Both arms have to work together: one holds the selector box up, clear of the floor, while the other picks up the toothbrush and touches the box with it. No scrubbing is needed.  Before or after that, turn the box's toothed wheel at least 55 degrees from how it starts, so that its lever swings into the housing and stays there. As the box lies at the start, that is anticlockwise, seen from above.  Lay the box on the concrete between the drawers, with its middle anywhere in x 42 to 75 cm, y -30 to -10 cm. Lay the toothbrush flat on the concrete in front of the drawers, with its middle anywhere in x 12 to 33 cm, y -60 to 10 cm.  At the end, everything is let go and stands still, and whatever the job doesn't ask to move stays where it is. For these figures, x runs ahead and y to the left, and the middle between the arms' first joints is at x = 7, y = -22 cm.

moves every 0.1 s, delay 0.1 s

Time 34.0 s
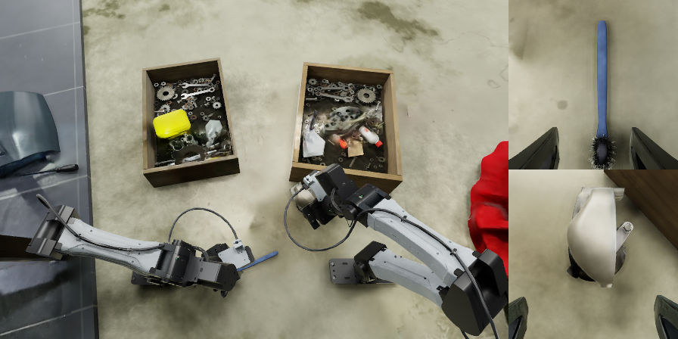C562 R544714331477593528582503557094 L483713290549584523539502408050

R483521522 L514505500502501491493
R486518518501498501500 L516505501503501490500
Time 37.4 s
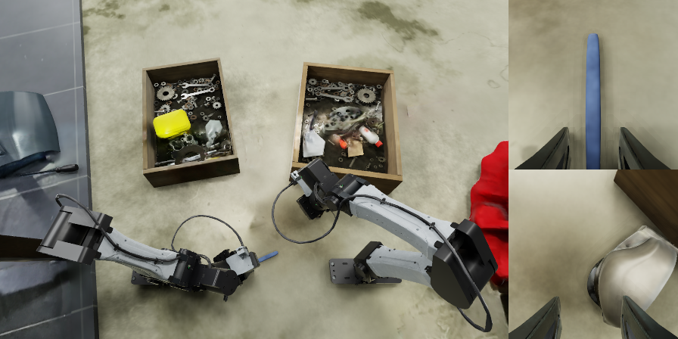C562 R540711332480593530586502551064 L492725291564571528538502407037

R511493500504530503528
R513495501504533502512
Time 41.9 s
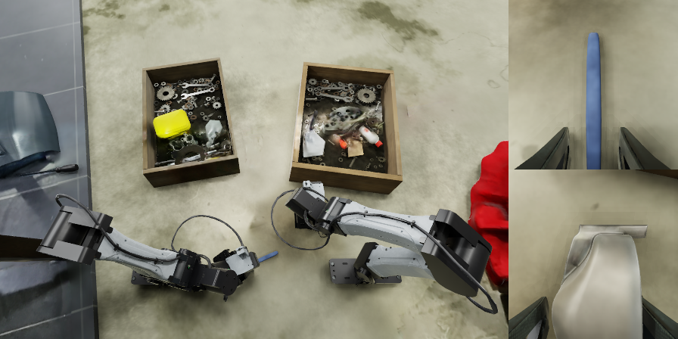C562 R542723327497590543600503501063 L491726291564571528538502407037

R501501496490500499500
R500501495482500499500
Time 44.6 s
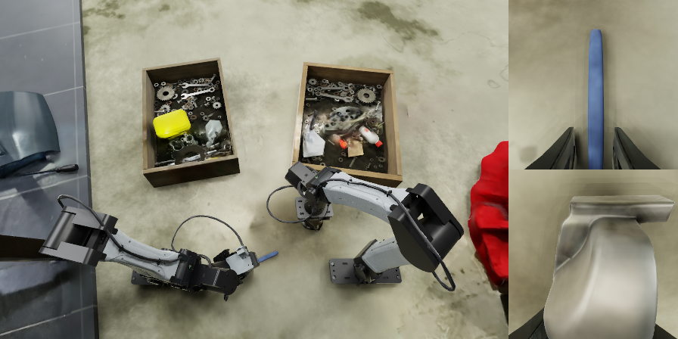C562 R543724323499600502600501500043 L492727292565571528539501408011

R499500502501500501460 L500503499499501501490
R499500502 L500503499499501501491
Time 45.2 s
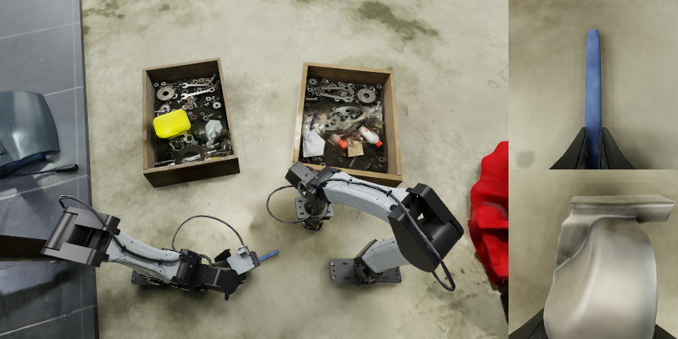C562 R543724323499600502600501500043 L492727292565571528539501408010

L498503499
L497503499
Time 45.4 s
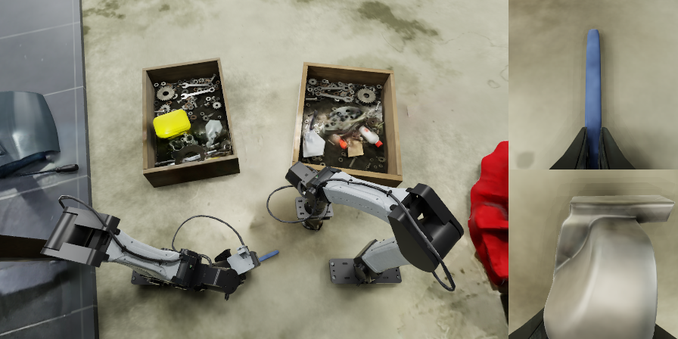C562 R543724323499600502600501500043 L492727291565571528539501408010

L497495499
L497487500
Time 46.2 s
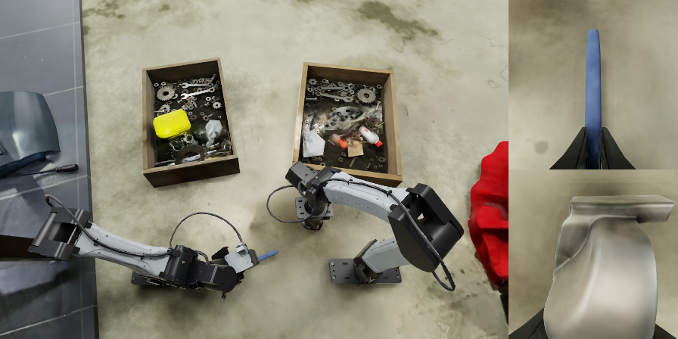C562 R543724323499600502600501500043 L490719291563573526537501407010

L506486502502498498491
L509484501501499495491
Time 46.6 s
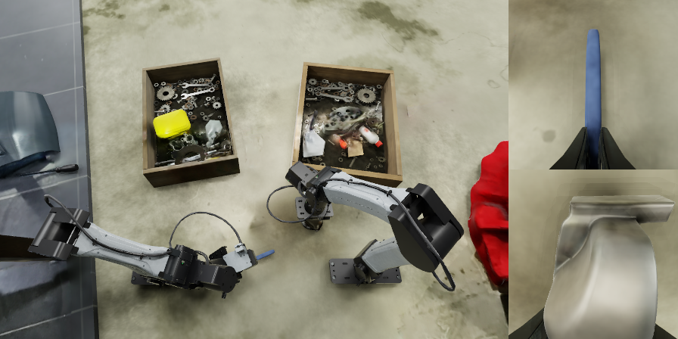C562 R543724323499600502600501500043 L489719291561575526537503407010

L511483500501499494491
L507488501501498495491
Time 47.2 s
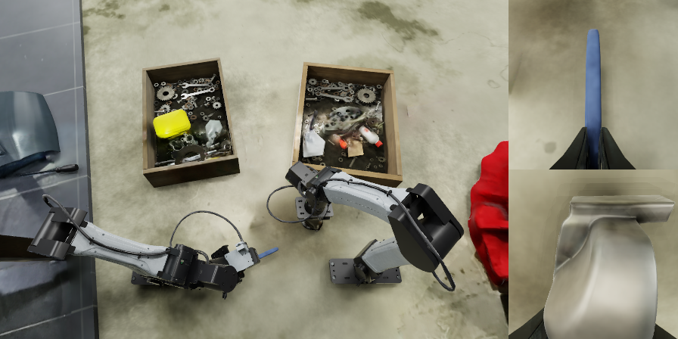C562 R543724323499600502600501500043 L492715292564572528538502408010

hold
hold
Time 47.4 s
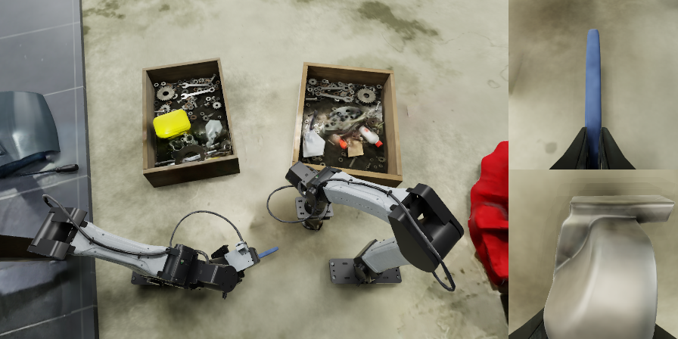C562 R543724323499600502600501500043 L492715292564572528539502408010

R500489500500497500490 L499498501499502500491
R500478499500495500490 L497496502
R498465498500484500490 L493493505499505500491
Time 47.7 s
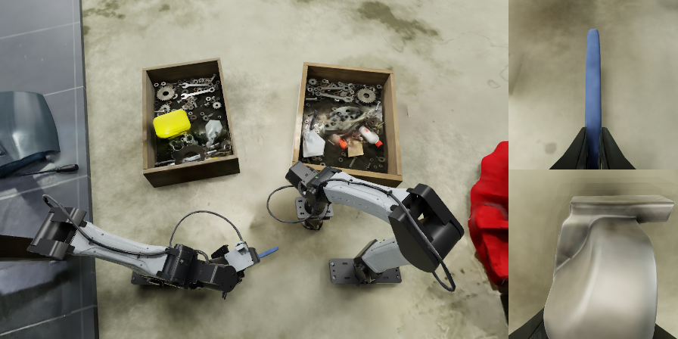C562 R542723324498600503600502501043 L492714292565570528539501408010

R496454496500474499490 L488493507500508502491
R494457493499461498490 L483491509500511504491
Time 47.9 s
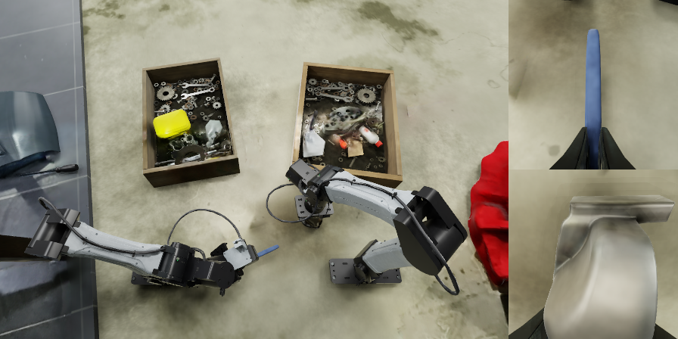C562 R541718326496600505599503510043 L491711294567569527539499408010

R495465488498452497490 L479492508501514506491
R495475483496446495490 L476491509501518507491
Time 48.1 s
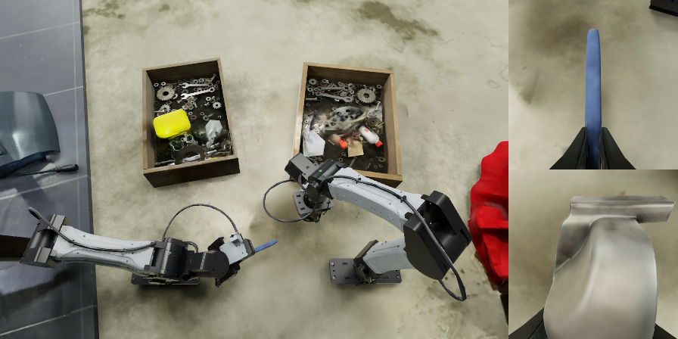C562 R539712327495600507596503529043 L489708297569568526537499407010

R495479483496443495490 L475489508500521507491
R492480486497441496490 L476490508500525507491
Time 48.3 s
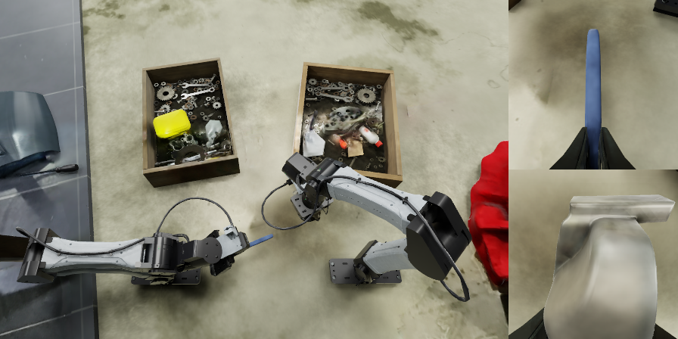C562 R538710326495600505585502553043 L486704302570567526535500406010

R490481488497441497490 L478491504499529507491
R488483488497440497490 L482494502498533506491
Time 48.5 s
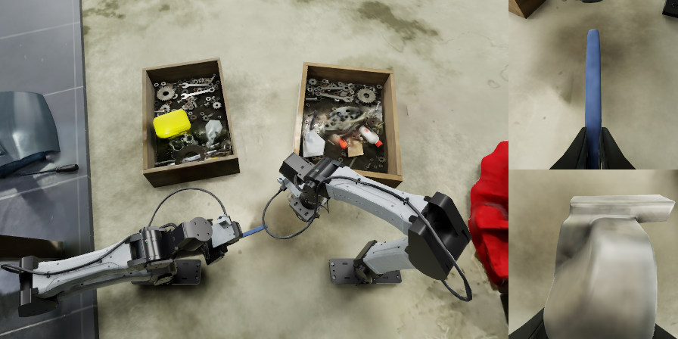C562 R536708326494600504567501574043 L481701309568569525532503405010

R487485488497440496490 L486493500497536503491
R486488487496440496490 L491492500497539500491
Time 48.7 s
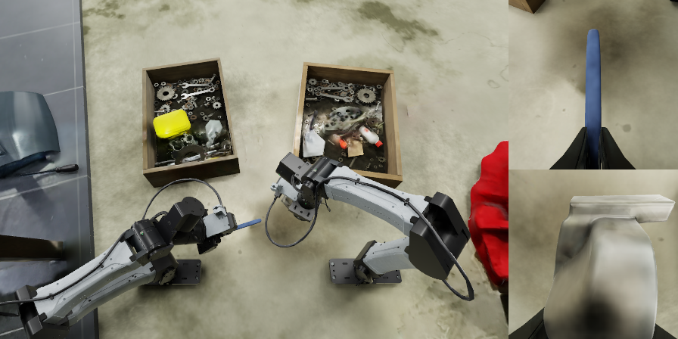C562 R533706326494600504544499590043 L477701313565573519524503403010

R486489487496441496490 L494490502497540496491
R485490486496441496490 L497488503498538493491
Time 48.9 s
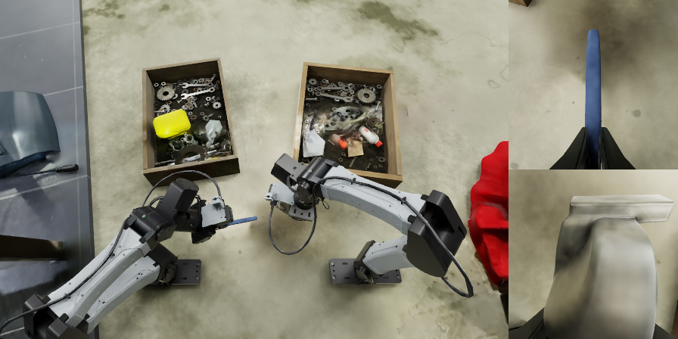C562 R530706326495600502517499598043 L475701317564576508511501401010

R484490486496441496490 L499487505499535491491
R483491485496440497490 L500488504500531491491
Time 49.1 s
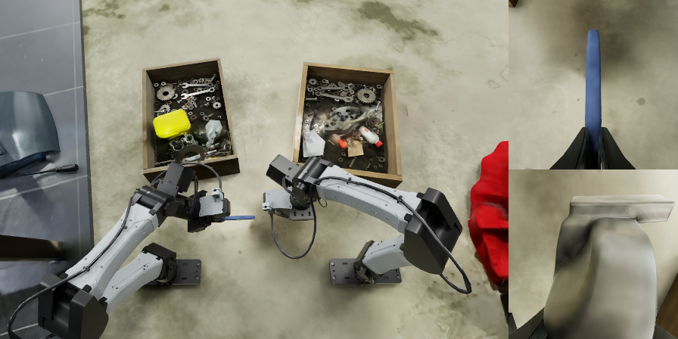C562 R526705325495600502490498599043 L474700321564577497497499400010

R482492485496440497490 L500487505500528491491
R483493485496441497490 L502489504498524491491
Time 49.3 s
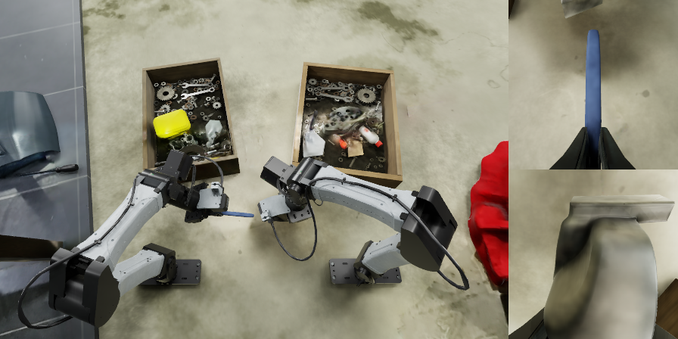C562 R523705325496600501462497593043 L474699325564576491484502401010

R482494485496442496490 L502490502496520492491
R484494486496447497490 L507491496495516493491
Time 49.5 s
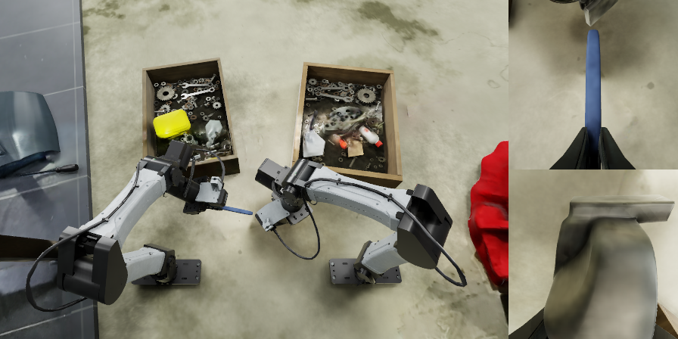C562 R519705324497600501438497579043 L474698328563576485474503403010

R486494486496452497490 L511491493495513493491
R490494487496462497490 L516492487494509493491
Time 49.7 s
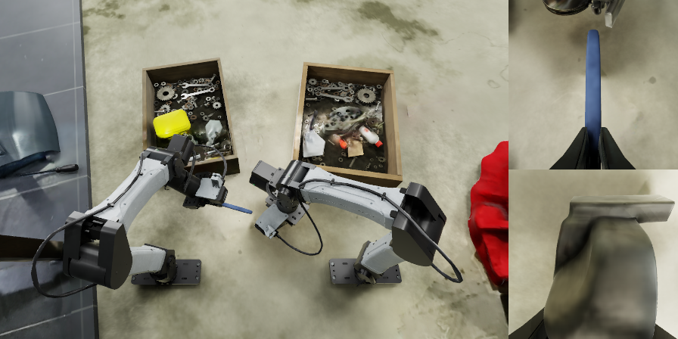C562 R516705323498600500422498562043 L474697330562576483468504405010

R492494488496470497490 L519494483493506494491
R496494489496480497490 L520495482492503494491
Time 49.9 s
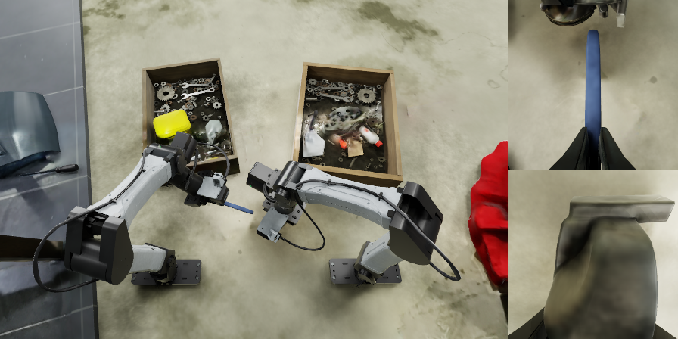C562 R514705322498600500413498549043 L476697329561576480464505407010

R498494489496487497490 L519495485492500494491
R500494490495492497490 L516495487492498494491
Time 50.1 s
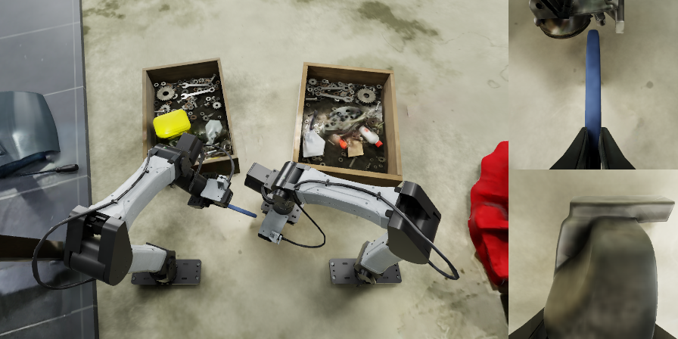C562 R513705322498600500410498544043 L479697328561576479462505408010

R500494490495495497490 L513496487492498494491
R500494490495496497490 L509496487492498494491
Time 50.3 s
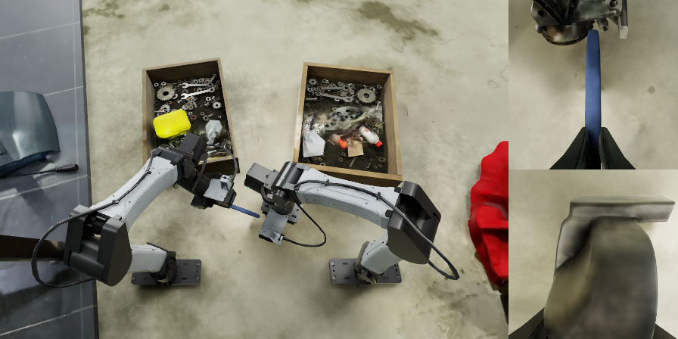C562 R513704322498600501409498542043 L481697328562576479463505407010

R501495489495497497490 L507497487492499494491
R502496489495498498490 L505498486492500495491
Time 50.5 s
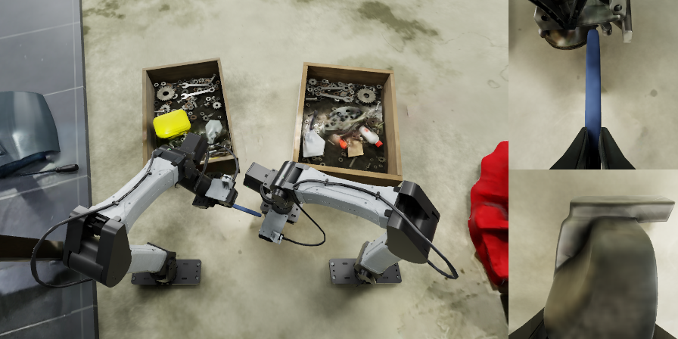C562 R512704322498600501409498540043 L481696328562576480464505407010

R504498489495499498490 L504498485492500495491
R505499492496500498490 L504498485492500495491
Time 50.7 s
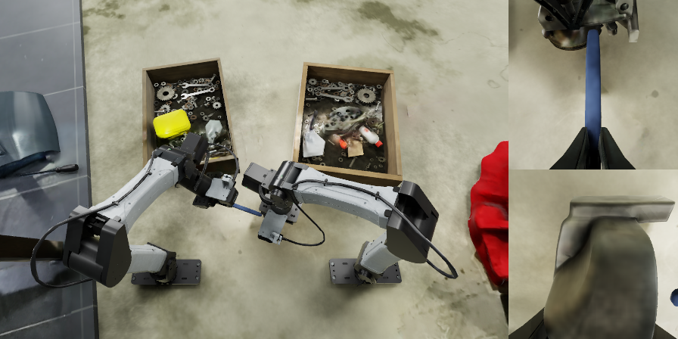C562 R513703320499600499408500540043 L481696328562576480464505407010

R503499495497500498490 L503498486492500495491
R501500498 L503498487493500495491
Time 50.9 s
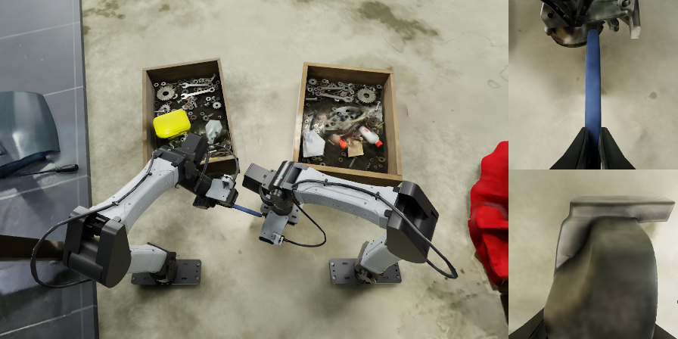C562 R513703319501600497408502540043 L482697327563575479464504407010

L503497490494500496491
L501498493496500498491
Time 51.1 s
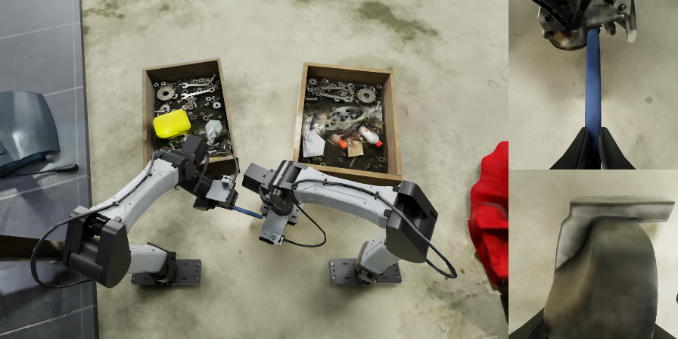C562 R513703319501600496408502540043 L482697326565572476464502407010

L500498497
hold
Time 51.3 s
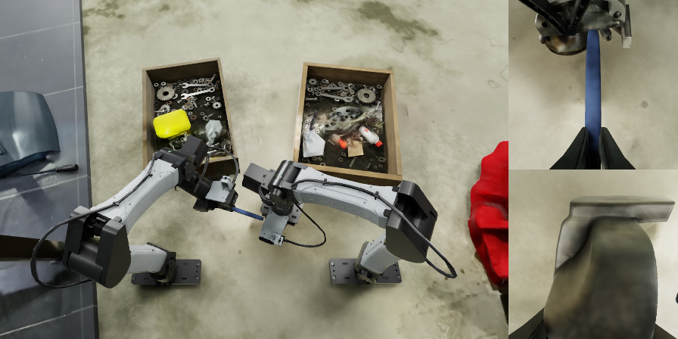C562 R513703319501600496408502540043 L482696325565571475464500407010

hold
hold
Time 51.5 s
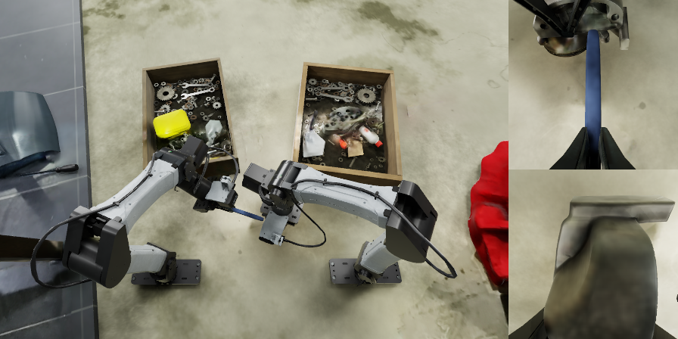C562 R513703319501600496408502539043 L482696324565571474464500407010

hold
hold
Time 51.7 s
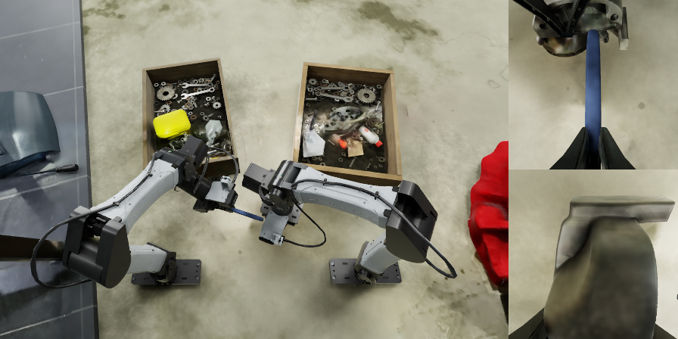C562 R513703319501600496408502539043 L482696324565571474464500407010

L500500497
L499501493
L498502485
L498503480
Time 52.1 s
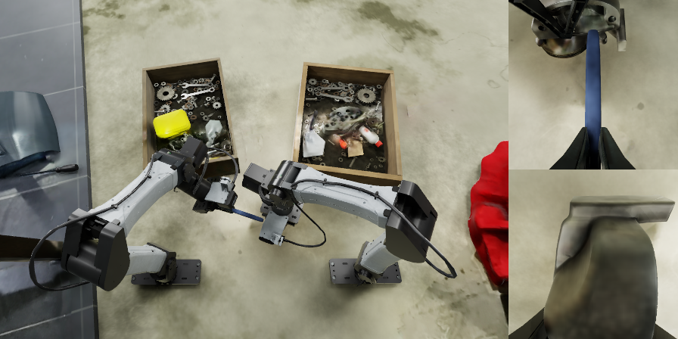C562 R513703319501600496408502539043 L482696322566571475464500407010

L498505481
L499506485
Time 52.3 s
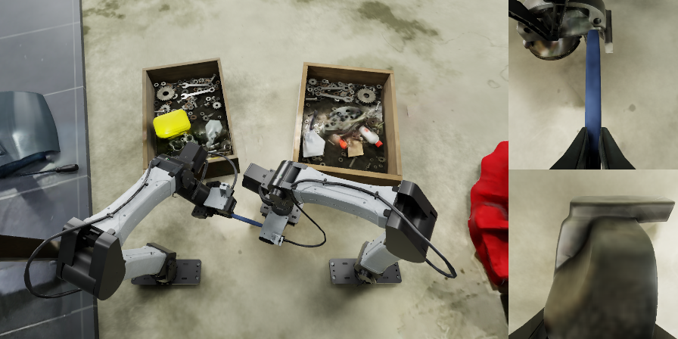C562 R513703319501600496408502539043 L482696318566571474463500407010

L500511492
L502514497
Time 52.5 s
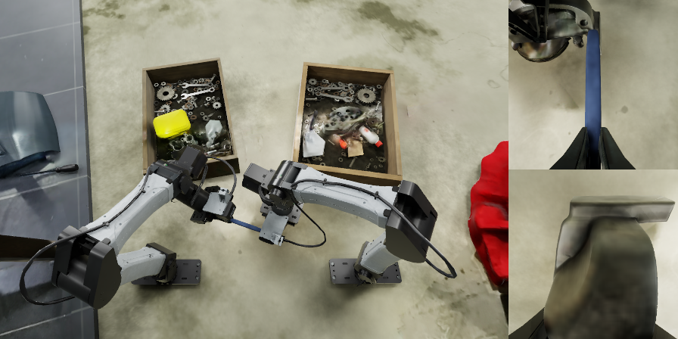C562 R513703319501600496408502539043 L481697315565571474463499407010

L502514502
L503512504
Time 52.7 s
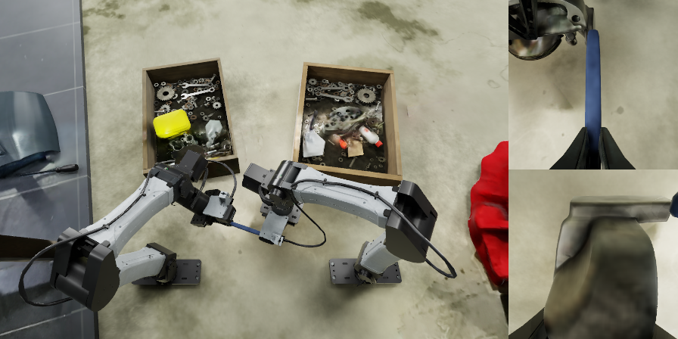C562 R513703319501600496408502539043 L481699314565571473464498407010

L502509506
L502506506
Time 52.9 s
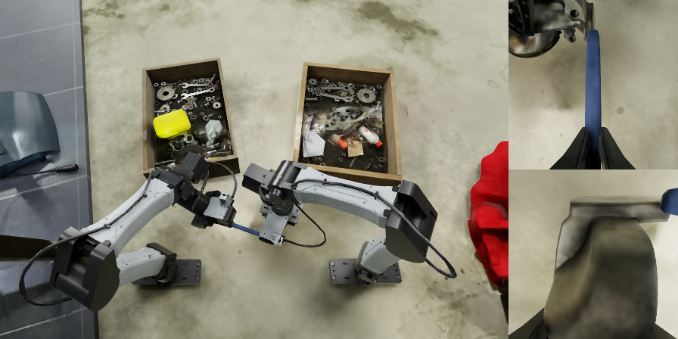C562 R513703319501600496408503539043 L481700315565571474464499407010

L501505505
L501505504
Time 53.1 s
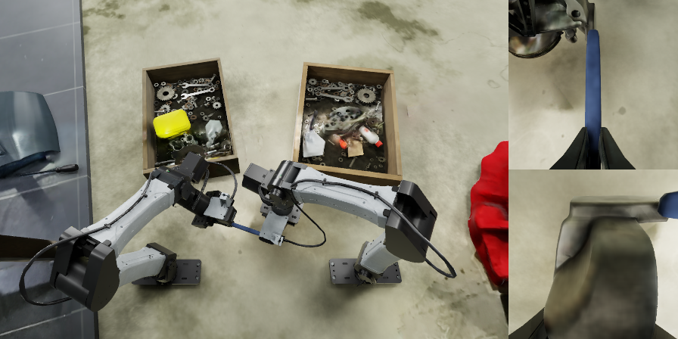C562 R513703319501600496408502539043 L482700315566571474464500407010

L501505504
L501505503
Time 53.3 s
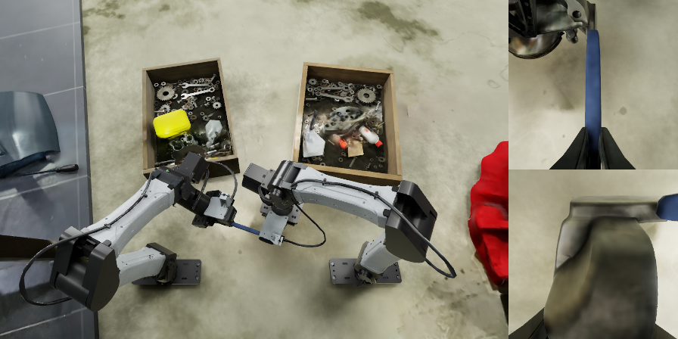C562 R513703319501600496408502539043 L482700315566571474464500407010

L500505503
L500504503
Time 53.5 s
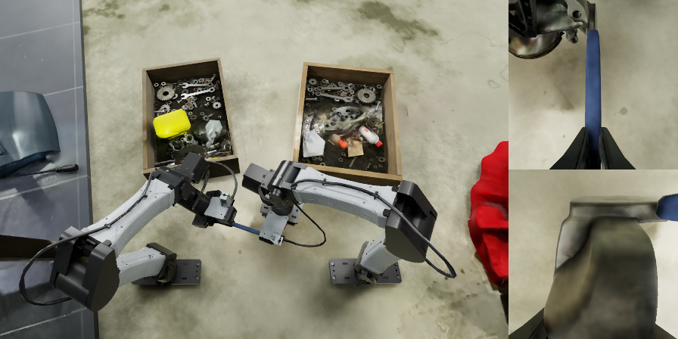C562 R513703319501600496408503539043 L482700315566571474464500407010

L499504503
L499503502
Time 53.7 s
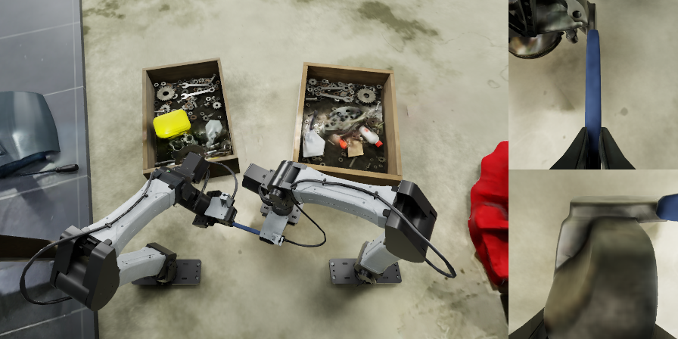C562 R514704319502600496408503539043 L482700315566570474464500407010

R499499499 L499503501
R498499499 L498502501
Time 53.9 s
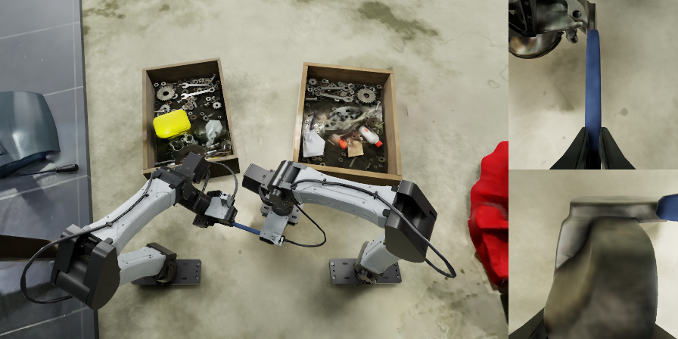C562 R514704319502600496408503539043 L482701315566571474464500407010

R498499499 L498502501
R498499499 L498502501
R498499499 L498502501
R498499499 L498502501
R498499499 L498502501
R498499499 L499502501
R499499499
R499499499
R499499499
R499499499
R499499499
R499499499
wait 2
R506500507500505501490 L496499502
R512501515500510501490 L493497503
R510501523500524501490 L487494504
R508499531501537500490 L482491505
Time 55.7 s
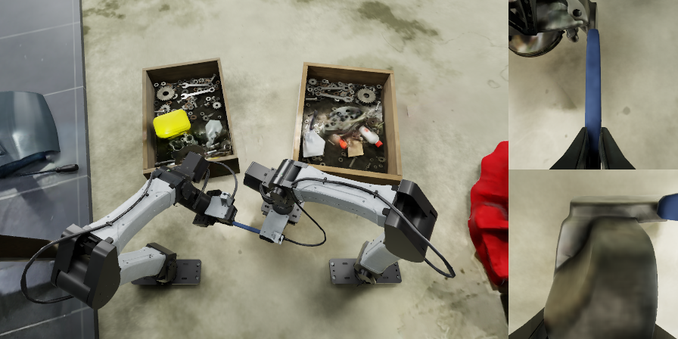C562 R514704321499600494411502546043 L481700318567571477466502406010

R502498534502548498490 L483500499498501500491
R494498536503554497490 L488507494497501499491
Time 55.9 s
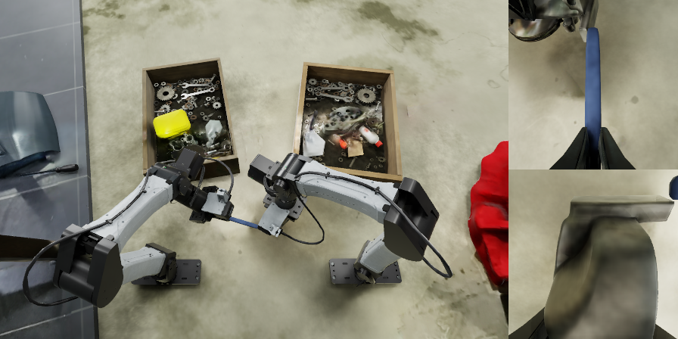C562 R515703326496600494423501563043 L477702320563575479468501405010

R490500535502557496490 L497512493498501495491
R491502533501560495490 L502517494498499493491
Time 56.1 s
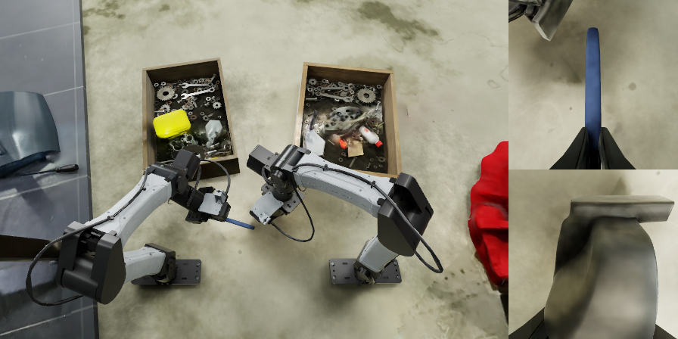C562 R512703331494600495441500581043 L474706319561576478468499405010

R493502535500561494490 L507519498499498492491
R495502536500562494490 L509517502500497491491
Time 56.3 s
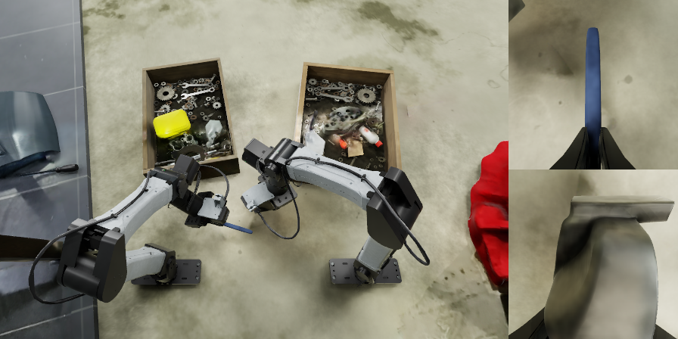C562 R510703336493600496467502594043 L473711318560577478469497405010

R496502538500563494490 L511513504501497490491
R498503538500563494490 L512510505501497490491
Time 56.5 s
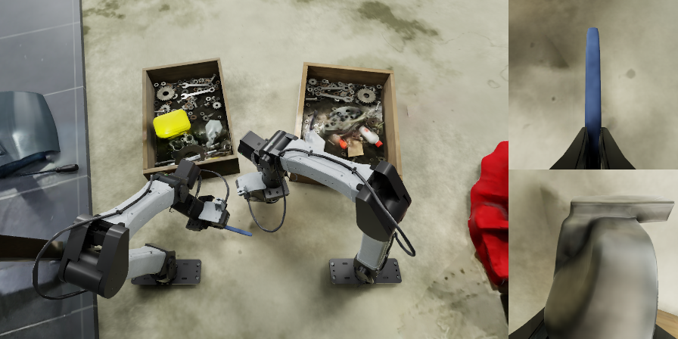C562 R508703341492600496495503600043 L473716318560577478470497405010

R499504541500563494490 L512506505501497490491
R499505543501563494490 L512502504501498490491
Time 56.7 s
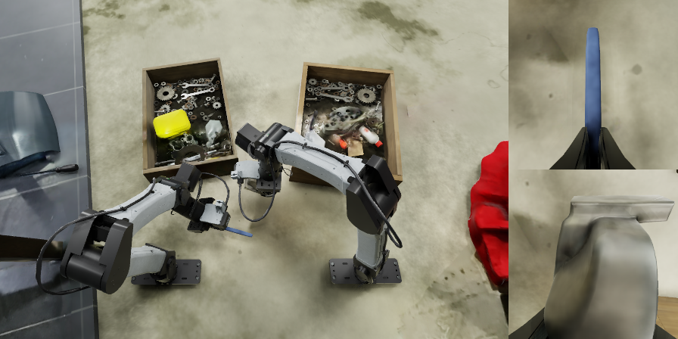C562 R507703347492600497524505597043 L473720318561577480472497404010

R500507546500563494490 L511499503501499490491
R501508549500562493490 L511498502500499491491
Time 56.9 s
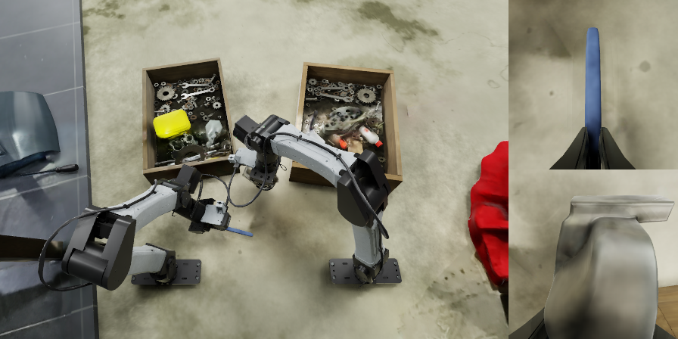C562 R505704353492600498552506585043 L474722319562577482473499404010

R504513554500560493490 L510498500499500491491
R507518558500558493490 L510498499499500491491
